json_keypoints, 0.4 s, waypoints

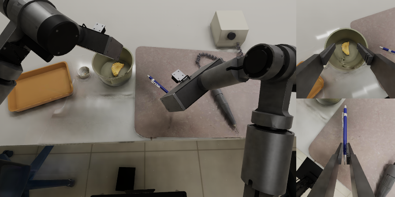R 497 -130 81, 29 27 -92, 61 -79 -4, 8. L 634 68 130, 46 -21 -87, -43 -90 -1, 49. Camera 269 -41 555, 41 -3 -91, -4 -100 1
{"right": {"points": [461.8, -162.2, 191.6, 488.4, -119.2, 81.9, 505.2, -141.1, 80.9]}, "left": {"points": [579.6, 93.1, 234.1, 619.4, 36.6, 130.0, 649.2, 99.2, 130.6]}}

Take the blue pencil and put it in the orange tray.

{"right": {"points": [464.7, -145.6, 236.1, 473.0, -87.8, 130.8, 491.3, -95.8, 129.7]}, "left": {"points": [581.5, 92.5, 236.9, 619.3, 35.2, 132.4, 650.4, 98.1, 132.7]}}
